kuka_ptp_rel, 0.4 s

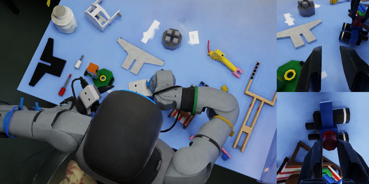R joints -74 -24 79 -26 -9 79 75, 195 -18 61, -2 1 -100, 91 42 -1, 19. L joints 29 78 -42 -27 -27 -35 16, 153 115 80, 74 -60 -30, -63 -78 0, 24. Camera -14 -32 1008, 20 8 -98, 36 -93 0

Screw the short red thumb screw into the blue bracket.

R: PTP_REL {A1 0.00, A2 0.00, A3 0.05, A4 -0.08, A5 0.10, A6 0.12, A7 0.00}
R: GRIP(30.1)
L: GRIP(24.3)
